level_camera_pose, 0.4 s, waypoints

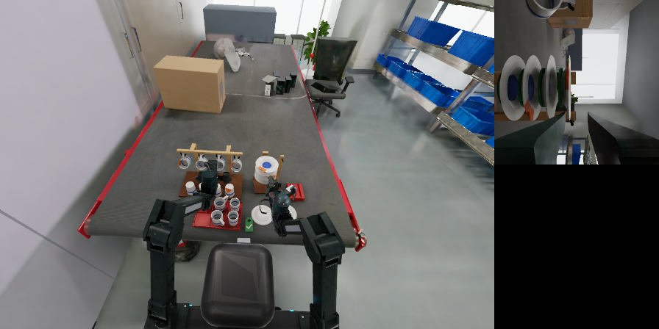R 135 715 592, -10 -2 99, 0 -100 -2, 25. L -131 741 662, 3 31 95, -100 0 3, 72. Camera 930, 2 72 69, 100 -3 0
R534679398490498599500400498025 L467685415503531595400500503072

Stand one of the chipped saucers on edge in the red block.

R534680401490499600500400499024 L467688418503532595400500503072
